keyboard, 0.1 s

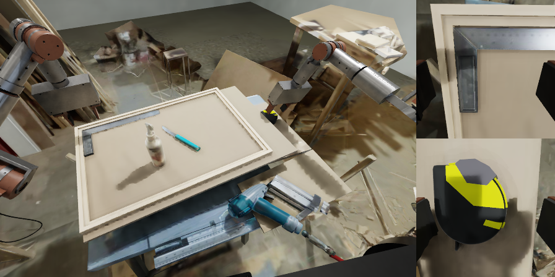R 298 568 671, -24 96 13, 92 18 36, 71. L -420 457 497, -6 99 10, 90 1 44, 71. Base. Head -11 49. Camera 632, 0 75 66, 100 0 0

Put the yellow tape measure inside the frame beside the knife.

R> f4
